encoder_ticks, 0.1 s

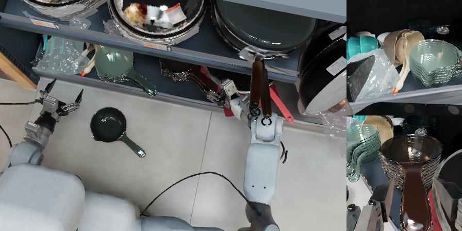R joints -49 40 14 80 32 -11 -53, 561 -252 198, 53 73 -44, 81 -59 0, 51. L joints 101 -73 -33 -129 -13 13 1, 427 217 240, 96 -14 -24, -15 -99 -2, 101. Camera 90 -231 1524, 23 5 -97, 22 -98 0
1487,2502,2212,2963,2413,1928,1443,51,3196,1214,1669,580,1897,2197,2059,101

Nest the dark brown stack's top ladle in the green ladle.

1494,2523,2200,2955,2400,1930,1463,52,3196,1214,1669,580,1897,2197,2059,101
